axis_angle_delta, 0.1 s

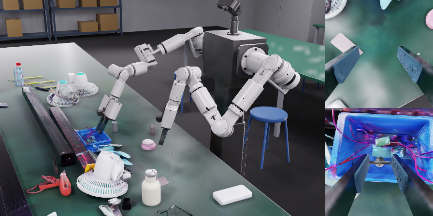R 667 -172 80, 48 8 -88, 16 -99 0, 34. L 449 199 157, 23 -14 -96, -50 -86 0, 63. Camera 991 1675 880, -32 -88 -34, -94 34 0

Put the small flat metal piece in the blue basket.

right position: 0.2 0.0 -1.3; rotation: 0.41 0.21 0.89 0.3; gripper: 3.1
left position: 0.0 0.0 0.0
